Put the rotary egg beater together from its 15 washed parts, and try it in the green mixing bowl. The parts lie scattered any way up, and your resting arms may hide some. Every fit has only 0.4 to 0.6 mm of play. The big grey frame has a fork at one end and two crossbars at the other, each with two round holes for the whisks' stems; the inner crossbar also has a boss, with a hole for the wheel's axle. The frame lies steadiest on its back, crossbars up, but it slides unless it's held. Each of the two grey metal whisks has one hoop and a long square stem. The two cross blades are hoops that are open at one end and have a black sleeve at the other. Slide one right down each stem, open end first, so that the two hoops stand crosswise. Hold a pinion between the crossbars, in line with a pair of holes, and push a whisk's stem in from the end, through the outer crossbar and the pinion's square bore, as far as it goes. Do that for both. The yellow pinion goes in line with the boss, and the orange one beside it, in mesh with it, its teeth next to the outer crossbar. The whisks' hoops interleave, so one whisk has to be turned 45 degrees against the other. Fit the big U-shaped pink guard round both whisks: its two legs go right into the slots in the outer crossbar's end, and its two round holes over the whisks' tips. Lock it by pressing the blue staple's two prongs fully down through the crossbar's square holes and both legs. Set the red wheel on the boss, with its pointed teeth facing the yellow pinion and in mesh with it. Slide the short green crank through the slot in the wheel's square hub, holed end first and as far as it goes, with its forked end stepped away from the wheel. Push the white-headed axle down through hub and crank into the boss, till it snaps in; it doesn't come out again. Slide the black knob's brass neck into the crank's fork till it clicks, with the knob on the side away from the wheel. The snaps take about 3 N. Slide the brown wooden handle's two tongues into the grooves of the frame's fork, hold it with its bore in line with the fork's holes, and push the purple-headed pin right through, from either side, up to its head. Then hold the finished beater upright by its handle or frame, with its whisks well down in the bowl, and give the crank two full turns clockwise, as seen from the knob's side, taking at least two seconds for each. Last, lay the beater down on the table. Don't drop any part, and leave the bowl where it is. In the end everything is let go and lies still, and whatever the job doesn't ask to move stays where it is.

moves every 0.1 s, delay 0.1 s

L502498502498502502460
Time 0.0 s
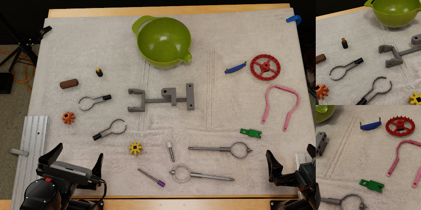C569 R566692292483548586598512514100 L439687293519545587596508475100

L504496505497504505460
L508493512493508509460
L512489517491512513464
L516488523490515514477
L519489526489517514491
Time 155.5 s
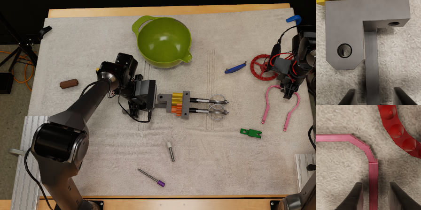C569 R589741356500600502541498591022 L475741343541591496489500401031

R500504498 L503500501
R500504498 L503500501
R500504498 L503500501
R500503498 L502500501
R500502499
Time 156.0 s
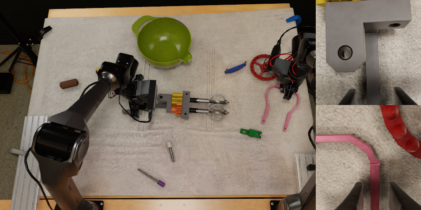C569 R589742355500600502541498591022 L476741343541591496489500401031

hold
hold
hold
R500500500501500500478 L501500500500500500469
R500500500501500500478 L500500500500500500469
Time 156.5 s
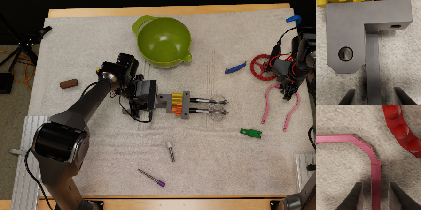C569 R589742355500600502541498591016 L476742343541591496490501401024

R500500500500500500492 L500500500500500500483
R500500500500500500494 L500500500500500500489
R500500500500500500494 L500500500500500500489
R500500500500500500494 L500500500500500500489
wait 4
R500493500
R500486500
R501475499500502500494
R502464498500504500494
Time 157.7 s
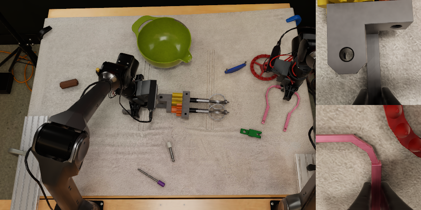C569 R589742355500600502541498591008 L476742343541591496490500401012

R505466497501510500494
R508474494501516500494
R510486491501521500494
R511492490501524500494
R511496487500526500494
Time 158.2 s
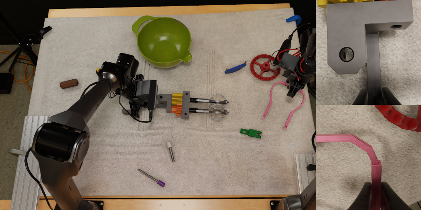C569 R592734353500600502555498584008 L476742343541591496490500401012

R511498487500526500494
R512497489501526500494
R512497489501526500494
R513497490502526500494
R513497489502526500494
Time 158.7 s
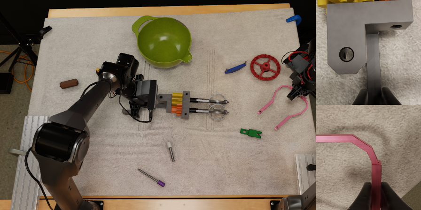C569 R596735347500600501580499560008 L476742343541591496490500401012

R512497490501526500494
R512497490501526500494
R512497490501526500494
R512497489501526500494
R512497489501526500494
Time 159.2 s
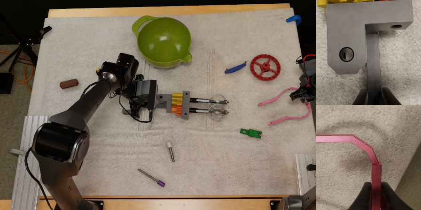C569 R601736341500600500596500528008 L476742343541591496490500401012

R512498489501525499494
R513498489501525499494
R513497490501526499494
R513497490501526500494
R513497490501526500494
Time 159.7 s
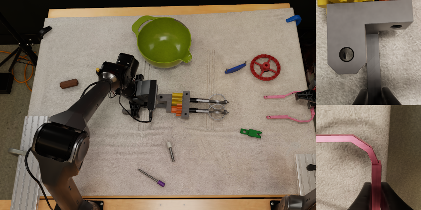C569 R606736336501600499600499494008 L476742343541591496490500401012

R512498489501525499494
R512499490502525499494
R509503493502520499494
R507506496501514499494
R505507499501509500494
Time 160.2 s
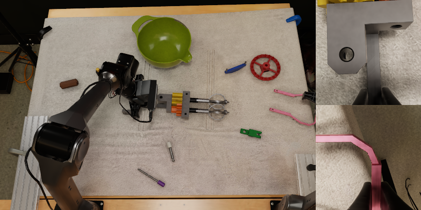C569 R610738331501600498593499463008 L476742343541591496490500401012

R503507500501506500494
R502508500501504500494
R501509500
R500509501
R500508501
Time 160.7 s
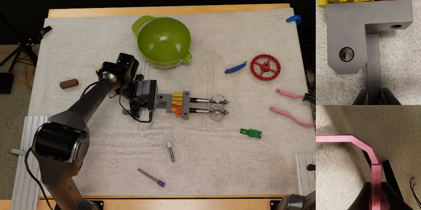C569 R611741330501600499591499458008 L476742343541591496490500401012

R500505501
R500502501
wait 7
R499500501500500500514
R499500500500500500514
R499500500501500500511
